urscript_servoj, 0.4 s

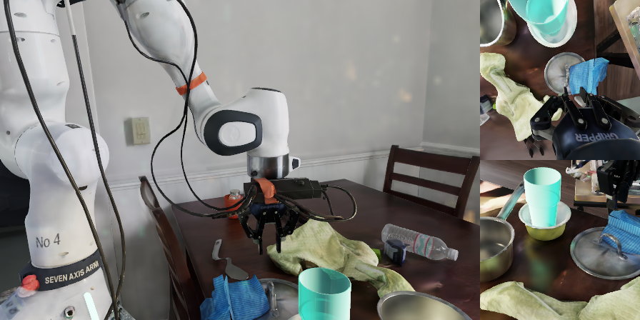R joints 9 -5 -43 -155 -4 152 -80, 341 -221 145, 1 1 -100, -77 64 -1, 37. Camera -139 -618 475, 69 69 -20, 70 -71 -4
servoj([0.1630, -0.0893, -0.7580, -2.7101, -0.0614, 2.6585, -1.3969])
rq_move(148)

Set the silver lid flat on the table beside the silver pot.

servoj([0.1609, -0.0880, -0.7580, -2.7009, -0.0917, 2.6409, -1.3529])
rq_move(149)
